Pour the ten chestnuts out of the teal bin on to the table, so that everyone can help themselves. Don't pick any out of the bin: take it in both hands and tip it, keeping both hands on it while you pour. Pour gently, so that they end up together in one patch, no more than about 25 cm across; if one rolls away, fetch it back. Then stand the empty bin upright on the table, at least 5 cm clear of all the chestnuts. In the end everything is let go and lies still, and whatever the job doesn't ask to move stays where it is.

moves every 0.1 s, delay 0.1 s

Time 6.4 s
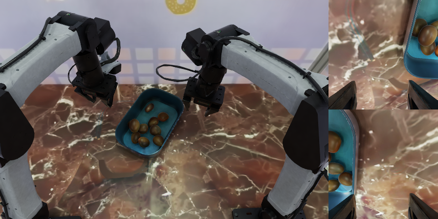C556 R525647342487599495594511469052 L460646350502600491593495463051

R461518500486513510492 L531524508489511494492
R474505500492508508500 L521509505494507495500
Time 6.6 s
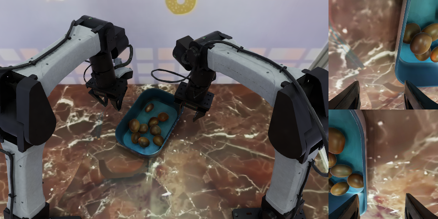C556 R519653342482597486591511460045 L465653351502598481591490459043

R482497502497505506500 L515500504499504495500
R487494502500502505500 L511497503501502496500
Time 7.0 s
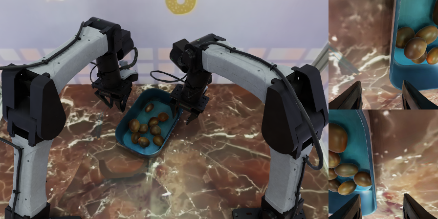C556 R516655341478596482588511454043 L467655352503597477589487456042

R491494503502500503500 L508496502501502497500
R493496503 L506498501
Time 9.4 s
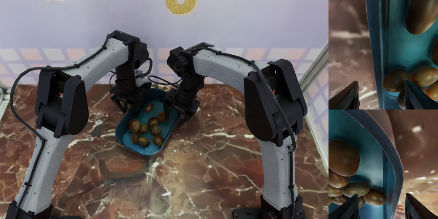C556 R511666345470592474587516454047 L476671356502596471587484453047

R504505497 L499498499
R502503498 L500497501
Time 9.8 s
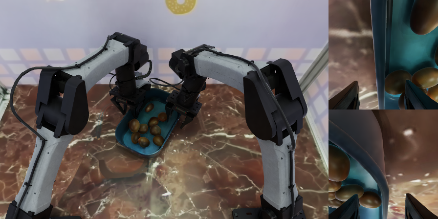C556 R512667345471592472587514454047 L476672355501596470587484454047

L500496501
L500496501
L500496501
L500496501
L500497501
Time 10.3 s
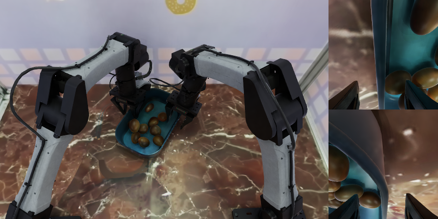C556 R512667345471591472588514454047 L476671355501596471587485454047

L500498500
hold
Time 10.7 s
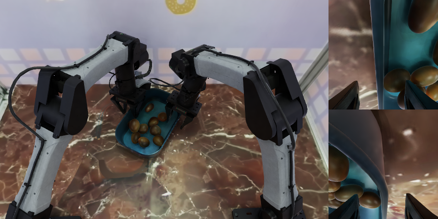C556 R512667345471591472588514454047 L476671356502596471587485454047

hold
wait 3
R500500500500500500460 L500500500500501500460
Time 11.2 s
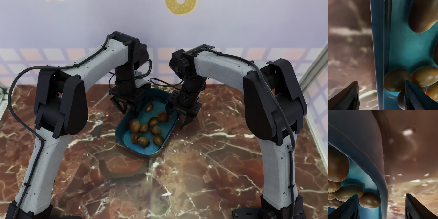C556 R512667345471591472587514454047 L476671355502596471587485454047

R500500500500500500460 L500500500500501500460
R500500500500500500475 L500500501500501500475
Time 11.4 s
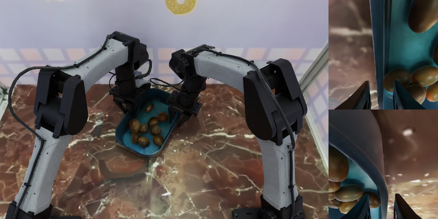C556 R512667345471591472587514454016 L476671355502596471587485454015

R500499500500500500495 L500500500500501500494
hold
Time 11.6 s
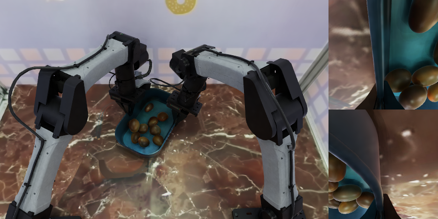C556 R512668345471591472588514454003 L475671356501596472587485453003

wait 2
R499494501 L501495500
R499490501502500499498 L501491501501500499497
R499484502 L502485502
R499478503503500499498 L502480502503500498497
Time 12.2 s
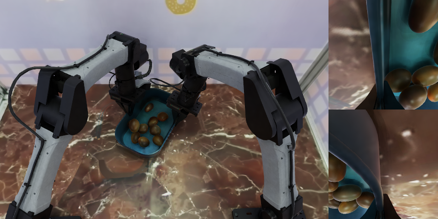C556 R512667344471591472588514454003 L475671356501596471587485453003

R500480504504501499498 L502481503503500498497
R500484505505501499498 L502485504504500498497
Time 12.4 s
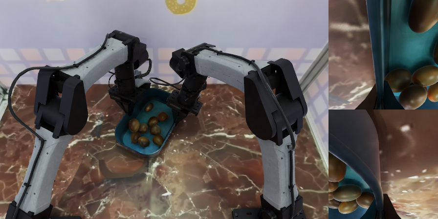C556 R512666344471591471588513454003 L475669355501596471587485454003

R499485505505501500498 L502486505504500498497
R499485505505501500498 L501486504504500498497
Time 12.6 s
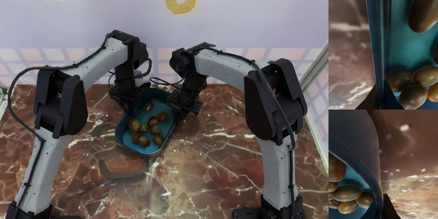C556 R513666344471591471588513454003 L475669355502596471587484454003

R499485505504501499498 L501485505504500498497
R499485505504501499498 L501486504504500498497
R499487505504501500498 L502487504504500499497
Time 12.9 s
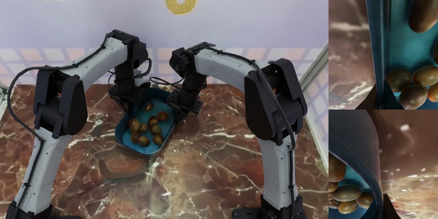C556 R513665344472592471588513455003 L475669355502596471587484454003

R499491503503502500498 L502491503
R500495502 L502495502
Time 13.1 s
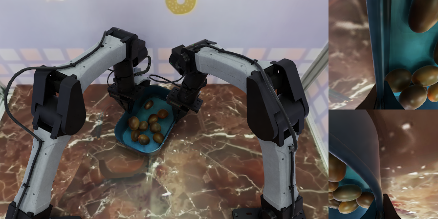C556 R512663345472592474588514455003 L475667356502596473587485454003

L502498500
L501500499
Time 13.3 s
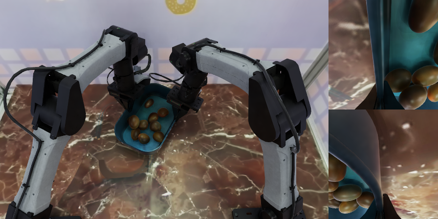C556 R513662345472592475588515455003 L475666356503597474587485453003

hold
R504492504504500498498 L505493502503499498497
R508484507508499496498 L510486505507499495497
R521474515515498493498 L523478511515497492497
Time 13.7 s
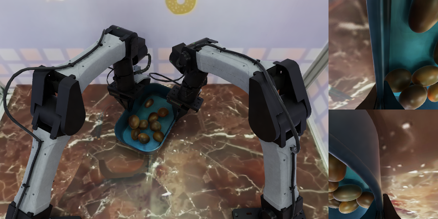C556 R513661346472593476588515455003 L476665357503597475587485453003

R533469522521496490498 L533475514520495489497
R546470525525493487498 L545477514523493488497
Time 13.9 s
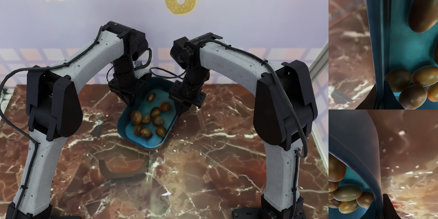C556 R516657349476596486589515457003 L479661360508599486586486452003

R552473526527491486498 L552481513524491487497
R555480524527489486498 L553488511525490488497
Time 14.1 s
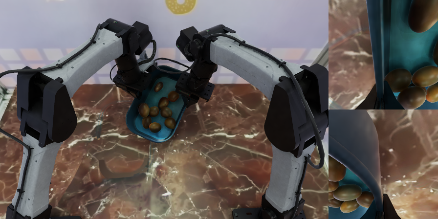C556 R523650353484599501591515461003 L486655365516599503586488451003

R554487521526489486498 L551494508524489488497
R544493517525489486498 L541501504523490490497
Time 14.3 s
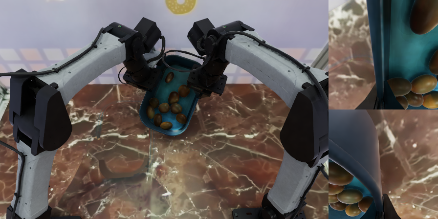C556 R532645358491598518593515467003 L495651369523595522587490452003

R536497513525490487498 L534504502522491490497
R524500508522493488498 L522506500520493492497
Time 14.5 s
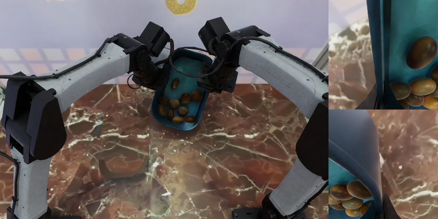C556 R539643362496594534596514474003 L503649372528588539589491455003

R516501505521495489498 L514507498518495493497
R507503498520496489498 L504509493517497493497
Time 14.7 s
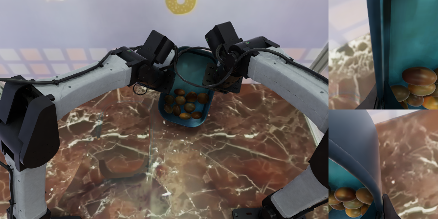C556 R543641364499588547597512479003 L506648374531580552590493456003

R500504491520498489498 L498510488518498493497
R497503482520499489498 L495509480518499493497
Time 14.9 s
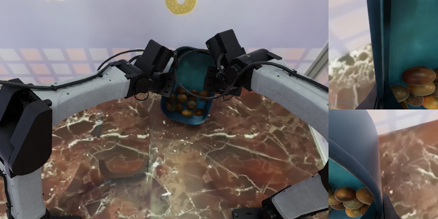C556 R544641364502581558598511482003 L507648374533571562590495457003

R496502477521500489498 L495507476518500494497
R497503476519500490498 L495508475517500495497
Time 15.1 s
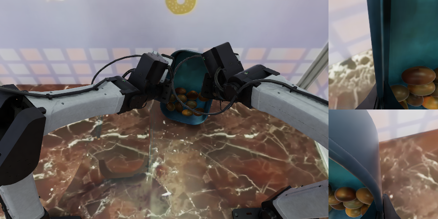C556 R542641361504573568598509484003 L505648372536561571590497457003

R498504478518501490498 L496509477515501495497
R499504482515501491498 L497509479512501496497
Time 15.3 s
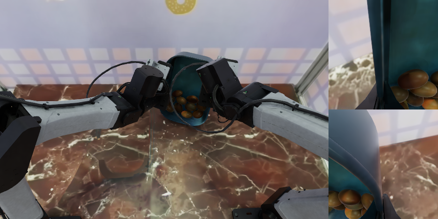C556 R541640357507565576599507485003 L504647368538551577590499457003

R500504484513501492498 L498508481510501497497
R501502487511501492498 L499506483509501497497
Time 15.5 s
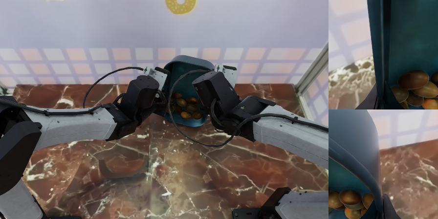C556 R540640354508558581599506486003 L504647366539543581590500457003

R502501488510501492498 L500506484508501497497
R501502489509501492498 L499507485507501498497
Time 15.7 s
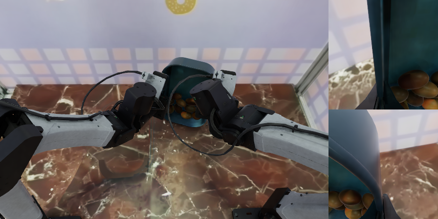C556 R539640352509553585599505486003 L503647364539538584590501457003

R501502490509501493498 L499506485506501498497
R501502490508501493498 L499506486506501498497
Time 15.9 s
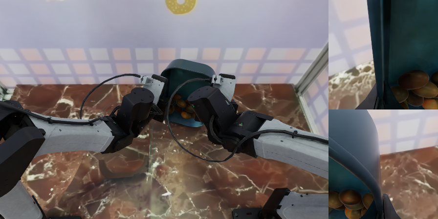C556 R539639350510548587599504486003 L503646363540533586590502457003

R502502490508501493498 L500507486506502498497
R502503490509501492498 L500507485506502498497
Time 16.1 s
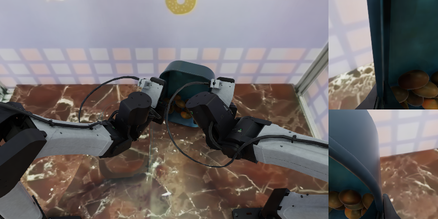C556 R538639349510544589599504487003 L502646362540529587590503457003

R502504490509501492498 L500509485506502498497
R502504488510501491498 L501510483507502497497
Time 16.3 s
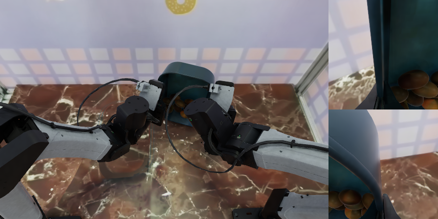C556 R537638347510539591599504487003 L501645360540524588590505458003

R502504486510502490498 L502511482508502496497
R503506484511502489498 L502514480509502495497
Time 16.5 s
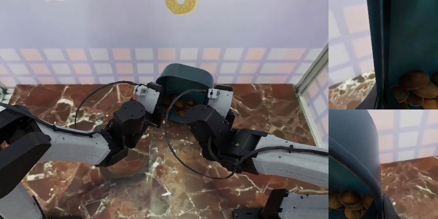C556 R536638345511533594599503488003 L500643359540517590591506458003

R502508482512502489498 L502516479510503495497
R501510481513502489498 L501517478510503496497
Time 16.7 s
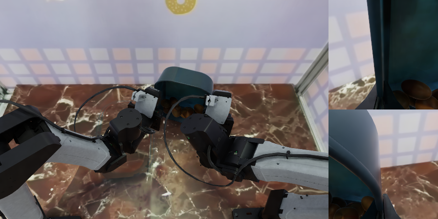C556 R536637343512525596599501487003 L500643357541509591591507459003

R501511481513502490498 L500518478510503496497
R503507490509502490498 L502515485506503497497
